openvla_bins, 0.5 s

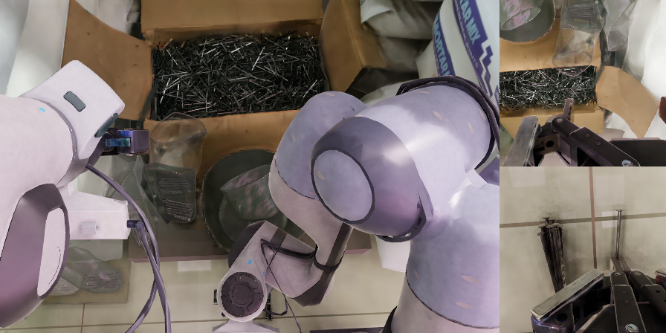R -18 311 970, -2 32 95, -100 0 -2, 2. L -209 -37 582, -3 -9 100, -100 2 -2, 88. Camera 1030, 1 -37 -93

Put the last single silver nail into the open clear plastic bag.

128 128 128 128 129 128 0 128 128 128 128 128 128 255
